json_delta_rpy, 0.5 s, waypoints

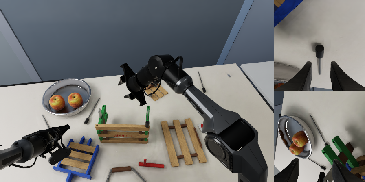R 463 10 215, 38 51 -77, -72 -37 -59, 43. L 372 330 51, 47 28 -84, -51 86 0, 26. Camera 0 7 746, 65 -7 -76, -10 -99 0

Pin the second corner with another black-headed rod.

{"right": {"position": {"x": 0.0, "y": -0.1, "z": -0.1}, "rotation": {"roll": -0.1, "pitch": 0.1, "yaw": 0.0}}, "left": {"position": {"x": 19.7, "y": 9.4, "z": -34.4}, "rotation": {"roll": 0.4, "pitch": -0.3, "yaw": 0.1}, "grip": 0.27}}
